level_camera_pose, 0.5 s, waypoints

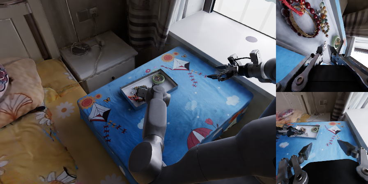R 387 725 774, -62 57 54, 66 0 75, 88. L 90 872 775, 3 68 73, 20 -72 66, 19. Camera 904, 0 75 66, 100 0 0
R597681444438557554566500575088 L522718444503568573520428566019

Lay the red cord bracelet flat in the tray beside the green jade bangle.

L516709437495575566508435575019
